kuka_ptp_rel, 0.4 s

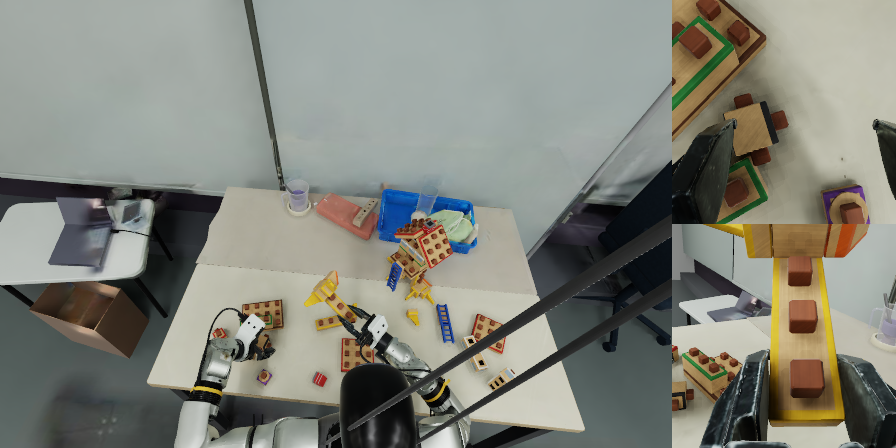R joints -23 -27 25 -35 31 30 7, 296 36 208, 61 79 4, 78 -61 12, 31. L joints 6 79 9 -7 -48 42 -50, 260 257 85, 47 -45 -76, -62 -78 8, 66. Camera -103 78 1016, 66 -1 -75, 2 -100 3

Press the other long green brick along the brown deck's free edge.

R: GRIP(0.0)
L: PTP_REL {A1 -6.24, A2 1.67, A3 -7.18, A4 1.35, A5 1.66, A6 3.72, A7 0.96}
L: GRIP(66.7)
